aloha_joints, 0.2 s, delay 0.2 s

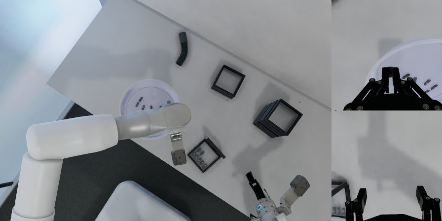R joints 52 54 -54 -105 143 27 -73, 469 -225 98, 36 12 -93, -30 -92 -24, 72. L joints -106 20 127 -73 -21 -3 -66, 486 121 77, 0 0 -100, -69 73 0, 6. Camera 397 95 1158, 11 7 -99, 53 -85 0
[-1.859, 0.344, 2.214, -1.267, -0.363, -0.044, -1.153, 0.08, 0.903, 0.938, -0.941, -1.832, 2.493, 0.473, -1.270, 1.00]

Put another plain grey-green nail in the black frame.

[-1.871, 0.205, 2.221, -1.263, -0.308, -0.229, -1.125, 0.04, 0.903, 0.938, -0.941, -1.832, 2.493, 0.473, -1.270, 1.00]
